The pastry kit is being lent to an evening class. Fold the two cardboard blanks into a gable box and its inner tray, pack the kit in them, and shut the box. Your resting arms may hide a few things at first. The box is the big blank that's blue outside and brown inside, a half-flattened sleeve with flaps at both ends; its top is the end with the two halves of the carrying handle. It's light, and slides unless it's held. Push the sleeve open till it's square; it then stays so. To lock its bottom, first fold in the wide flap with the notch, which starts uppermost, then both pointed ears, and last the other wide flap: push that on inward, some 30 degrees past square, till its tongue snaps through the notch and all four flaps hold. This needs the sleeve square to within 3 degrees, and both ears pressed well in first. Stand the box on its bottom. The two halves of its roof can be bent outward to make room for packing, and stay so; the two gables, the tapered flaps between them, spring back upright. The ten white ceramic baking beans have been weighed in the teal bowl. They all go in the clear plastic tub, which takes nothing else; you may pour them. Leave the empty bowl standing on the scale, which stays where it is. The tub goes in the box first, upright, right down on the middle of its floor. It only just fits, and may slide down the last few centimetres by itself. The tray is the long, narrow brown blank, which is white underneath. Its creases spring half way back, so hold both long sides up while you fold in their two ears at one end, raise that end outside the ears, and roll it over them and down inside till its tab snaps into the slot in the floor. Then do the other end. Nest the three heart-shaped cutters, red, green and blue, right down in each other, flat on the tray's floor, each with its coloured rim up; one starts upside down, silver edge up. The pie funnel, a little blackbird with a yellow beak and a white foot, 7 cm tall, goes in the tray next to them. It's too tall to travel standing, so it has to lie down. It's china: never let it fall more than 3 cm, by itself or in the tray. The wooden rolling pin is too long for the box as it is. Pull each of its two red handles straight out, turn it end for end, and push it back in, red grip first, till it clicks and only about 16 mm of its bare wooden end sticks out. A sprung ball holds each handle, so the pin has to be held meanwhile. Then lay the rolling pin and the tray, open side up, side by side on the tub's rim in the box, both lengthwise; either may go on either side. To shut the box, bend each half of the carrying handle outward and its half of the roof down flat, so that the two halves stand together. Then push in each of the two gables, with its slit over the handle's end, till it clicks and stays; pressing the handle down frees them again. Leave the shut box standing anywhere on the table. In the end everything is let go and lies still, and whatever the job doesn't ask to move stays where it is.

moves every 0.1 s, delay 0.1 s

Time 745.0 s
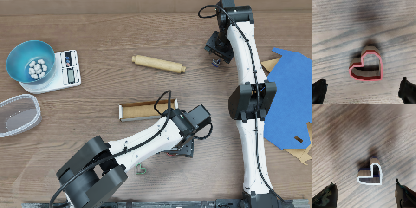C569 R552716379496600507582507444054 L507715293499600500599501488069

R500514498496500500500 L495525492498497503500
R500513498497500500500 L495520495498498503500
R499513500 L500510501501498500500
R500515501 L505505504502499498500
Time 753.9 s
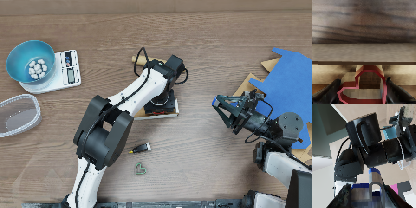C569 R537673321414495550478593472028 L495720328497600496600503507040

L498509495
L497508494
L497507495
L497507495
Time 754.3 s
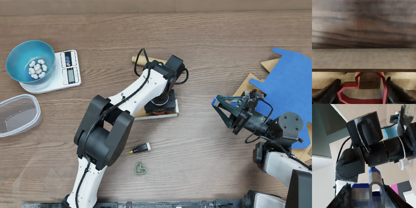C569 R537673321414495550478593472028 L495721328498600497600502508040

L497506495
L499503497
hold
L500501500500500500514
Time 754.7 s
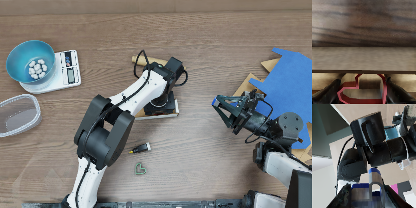C569 R537673321414495550478593472028 L495723327497600496600503508040

L500501499500500500514
L499501500500501500509
hold
hold
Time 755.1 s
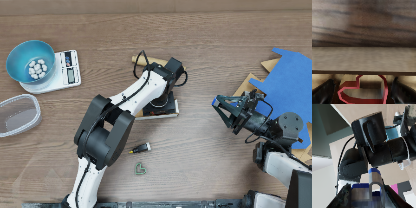C569 R537673321414495550478593472028 L495723327497600495600503508053

hold
L502491503502501499500
L504483506503501498500
L502480503502500499500
L501478502501500499500
L502479503
L504481506503501498500
L505482507504501497500
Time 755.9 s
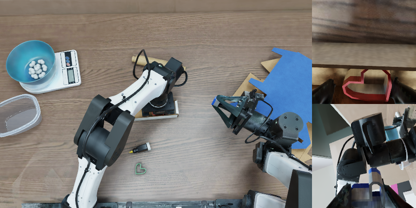C569 R537673321414495550478593472028 L494722325496600493600505508053

L505483508504501497500
L505483507504500497500
L505483507504500497500
L504484506504500498500
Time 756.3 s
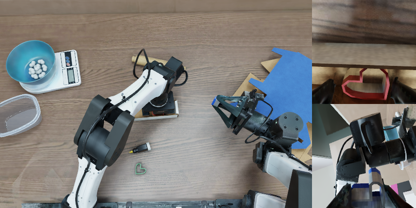C569 R537673321414495550478593472028 L494721326496600493600504508053

L503486505503500498500
L502490504
L501496502
L500500499
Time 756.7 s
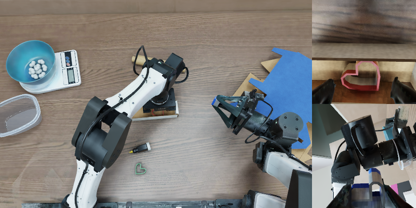C569 R537673321414495550478593472028 L495718327498600496600502509053

hold
hold
L500492502501500500500
L502484504502500499500
L503478505503500498500
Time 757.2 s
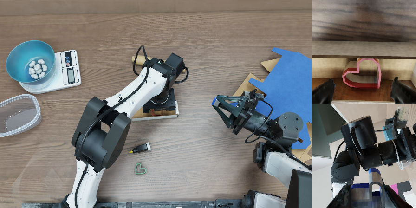C569 R537673321414495550478593472028 L495717327498600496600503509053

L503475505503500498500
L501474501501500500500
L499473499499501501500
L500482500499524500500
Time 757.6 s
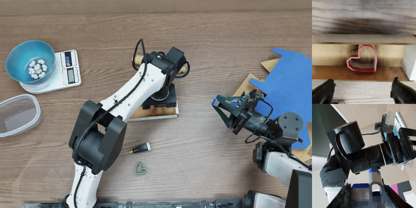C569 R537673321414495550478593472028 L495708327498600496600503509053

L501491503501547497500
L501499502500565496500
L500500501500574497500
L497500486500563498500
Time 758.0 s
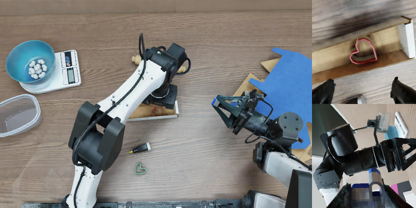C569 R537673321414495550478593472028 L495705328498600495595500467053

L493499471500549498500
L491500467500533499500
L492501465501528499500
L490506462500526500500
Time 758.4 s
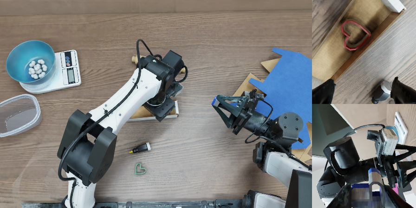C569 R537673321414495550478593472028 L493703321500600496570498428053

L490507467499521501500
L490507467500522501505
L489507464500523501505
L489507468499519502500
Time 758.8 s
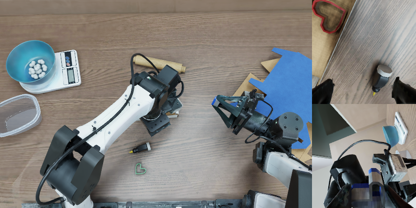C569 R537673321414495550478593472028 L490703310500600497552497415057

L489507469500520501500
L488508466501521501500
L489508469500519502500
L489507469500520501500
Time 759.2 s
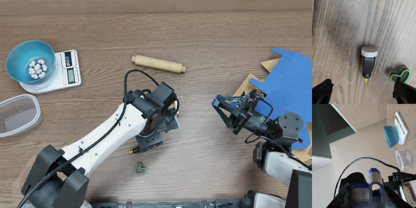C569 R537673321414495550478594472028 L487703299501600497534497406058

L487509466500521501500
L488509469499518502500
L489509470500519502500
L488512469499519503500
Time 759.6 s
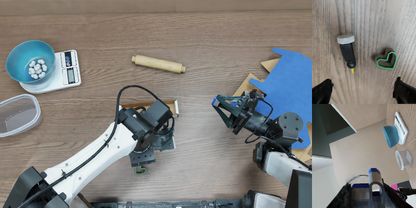C569 R537673321414495550478594472028 L484702290501600498516498401058

L487513469499518503500
L491518481499513502505
L494523490499508502505
L496526494499505503500
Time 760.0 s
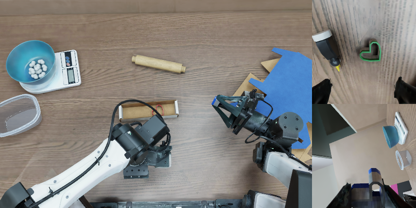C569 R537673321414495550478594472028 L482704282502600499501499400061

L495524494498504503500
L495522494498503504500
L494521494498502504500
L494521494498502504500
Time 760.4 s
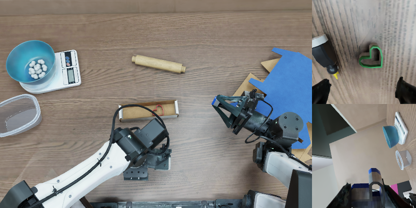C569 R537673321414495550478594472028 L482708282503600500498500400062

L494522494497502504500
L494522494497502504500
L494520494497502505500
L494516493497502505500
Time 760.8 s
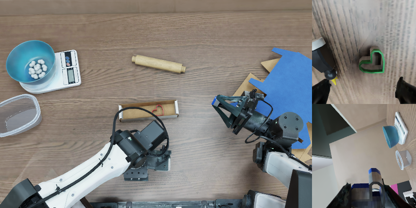C569 R537673321414495550478594472028 L482711282504600501498501400062

L494514494497502504500
L495513495497501504500
L494513495497501504500
L494513495497501504500
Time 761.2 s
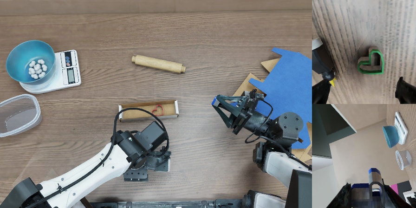C569 R537673321414495550478594472028 L482712282503600500497500400062

L495510495498501504500
L498505498
L499502499
hold
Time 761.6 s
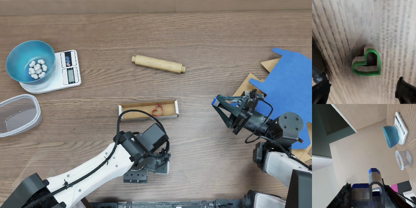C569 R537673321414495550478594472028 L481715281500600498496498400062

hold
hold
hold
L499509496499498501500
L497517492498497502500
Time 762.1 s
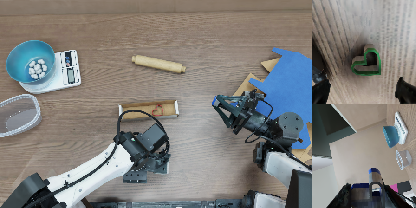C569 R537673321414495550478594472028 L481715281499600499496499400062

L496519491497497502500
L497516495498497502500
L502511501500497499500
L505508503502497498500
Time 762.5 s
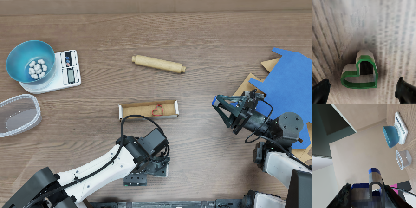C569 R537673321414495550478594472028 L480721279498600497497497400062

L503504502501498498500
hold
hold
hold
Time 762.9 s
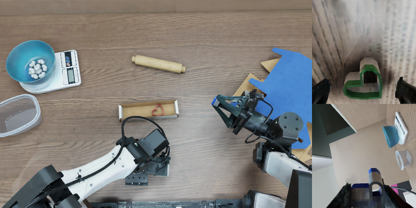C569 R537673321414495550478594472028 L481723280499600499497499400062

hold
hold
hold
hold
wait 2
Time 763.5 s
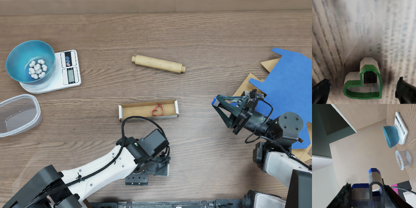C569 R537673321414495550478594472028 L481723280499600499498499400062

L501500500500500500495
L501500499500500500495
L501500500500500500490
L500500500500500500490
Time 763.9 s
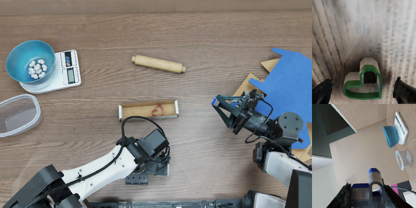C569 R537673321414495550478594472028 L481723280499600499498499400056

L501500500500500500490
L501500500500500500490
L501500500500500500490
L501499500500500499490
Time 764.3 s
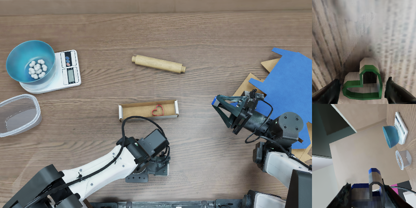C569 R537673321414495550478594472028 L481723280499600499499499400040

L501499500500500499490
L501499501500500500491
L500499500500500500492
L501499501500500500495
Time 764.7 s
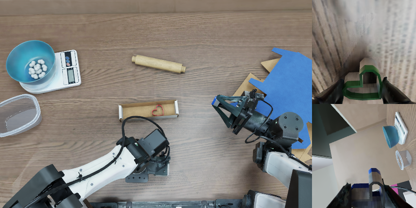C569 R537673321414495550478594472028 L481723280499600498499498400034

L501499501500500500495
L503482503501500498505
L505465505502500497500
L506456506503500497500
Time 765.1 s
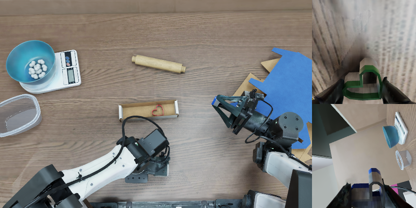C569 R537673321414495550478594472028 L480721279498600497499497400034

L507455506503500497500
L504471504502479498500
L504484504503457498500
L503491504503439499500
